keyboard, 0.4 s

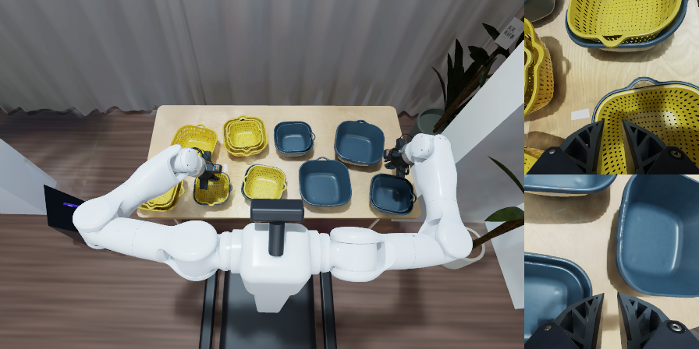R 506 1092 622, -19 94 29, 10 -28 95, 12. L -181 1126 583, 37 90 24, -8 29 -96, 16. Camera 1240, 0 89 46, 100 0 0

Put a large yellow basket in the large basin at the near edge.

R> x1 L> a46 w29 q3
